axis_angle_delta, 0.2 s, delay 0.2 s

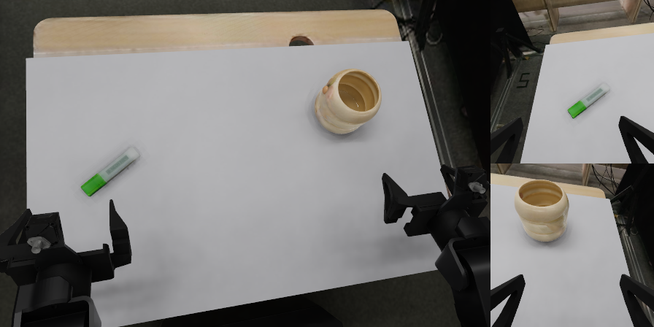R 603 -272 117, 83 -8 -55, 0 -99 14, 99. L 614 261 131, 85 8 -53, 0 -99 -14, 99. Base. Camera 558 96 609, 20 -17 -97, -15 -98 14

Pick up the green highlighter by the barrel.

right rotation: 0.00 -0.61 -0.80 0.1; gripper: 10.0
left position: 0.0 0.0 0.0
base: 2.0 0.0 0.0
